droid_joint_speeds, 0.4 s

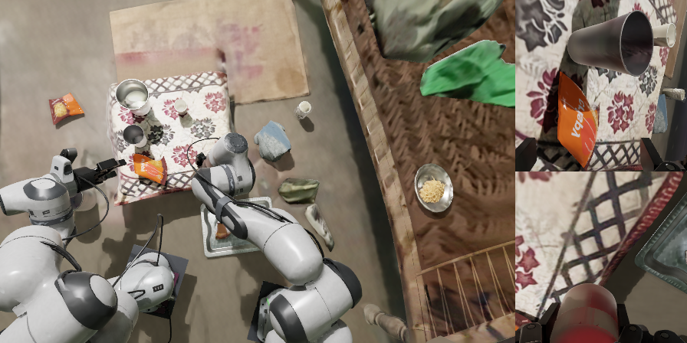R joints 26 23 18 -111 16 130 68, 408 187 247, -24 21 -95, -60 -80 -3, 54. L joints 32 -7 23 -153 -57 122 48, 347 477 271, 56 -50 -66, 50 -44 75, 88. Camera 289 115 1386, 17 -10 -98, 28 -95 15

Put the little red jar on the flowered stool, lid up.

[0.16, 0.37, -0.04, 0.48, -0.09, -0.04, 0.26, 0.84, 0.00, 0.00, 0.00, 0.00, 0.00, 0.00, 0.00, 0.00]
